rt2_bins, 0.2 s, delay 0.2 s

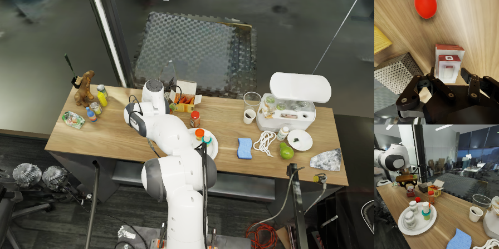R 698 298 71, 12 22 -97, -87 49 0, 65. Camera 5 -3 1198, 52 7 -85, 14 -99 0

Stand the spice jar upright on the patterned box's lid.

0 128 127 135 128 128 128 52
